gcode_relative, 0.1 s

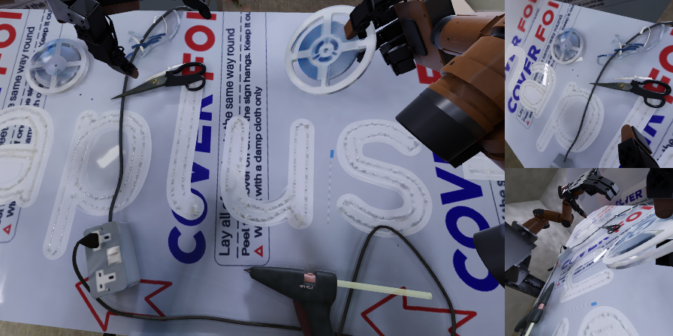R 609 -321 118, -15 92 -37, -23 33 92, 0, tips -102 -84 138, -89 -99 130, -51 -90 109, -37 -91 43, -19 -109 35. L 558 72 160, -18 13 -97, 94 -26 -21, 151, tips -95 46 167, -182 207 116, -160 232 111, -37 91 41, -19 109 34. Camera 227 -194 558, 24 9 -97, 8 -99 -7

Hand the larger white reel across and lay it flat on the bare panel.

T1 G91 G1 X3.7 Y-17.5 Z-7.2 A-3.1 B-0.4 C5.8 S0.0
T2 G91 G1 X0.0 Y27.9 Z-6.9 A0.0 B0.0 C0.0 S150.4
